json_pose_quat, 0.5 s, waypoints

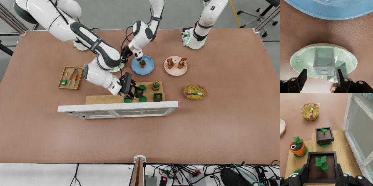R 551 -2 172, 9 72 -69, 99 -13 -1, 61. L 212 -153 79, 1 -64 -76, 100 0 1, 64. Camera 823 26 935, -33 -2 -94, 0 100 -2
{"right": {"position": [0.551, -0.002, 0.172], "rotation": [0.263, -0.691, -0.607, -0.293], "gripper": 0.061}, "left": {"position": [0.212, -0.153, 0.079], "rotation": [0.245, 0.664, 0.665, -0.240], "gripper": 0.064}}

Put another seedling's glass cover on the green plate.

{"right": {"position": [0.570, 0.021, 0.139], "rotation": [0.254, -0.700, -0.597, -0.298], "gripper": 0.046}}
